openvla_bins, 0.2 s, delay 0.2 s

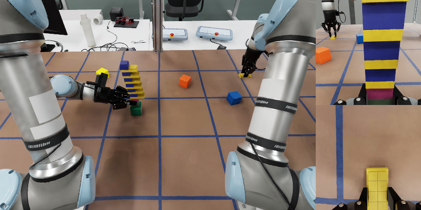R 506 -183 1073, 1 69 72, 5 72 -69, 31. L -105 -22 838, 97 17 20, 1 72 -69, 32. Camera 668, -1 -69 -72

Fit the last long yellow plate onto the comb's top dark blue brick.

103 112 96 129 128 128 0 128 128 128 128 128 128 1
